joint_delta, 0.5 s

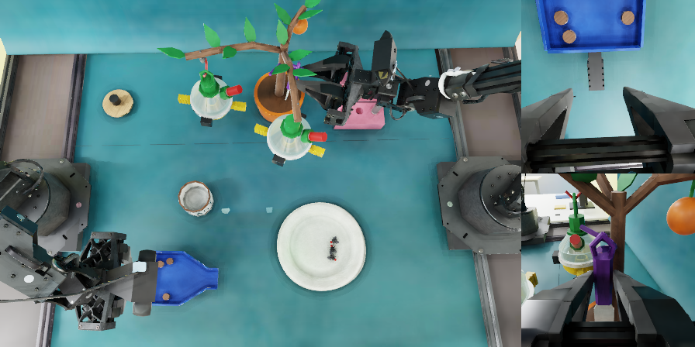R joints -44 15 49 -34 -69 15, 221 -66 165, 20 98 2, 98 -20 -1, 17. L joints -39 -15 49 7 48 -41, -145 254 90, -1 -17 -99, -100 3 0, 47. Camera -138 11 796, 26 0 -97, -1 -100 0

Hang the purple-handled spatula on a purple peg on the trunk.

R499513492501498495483 L500500500500500500499
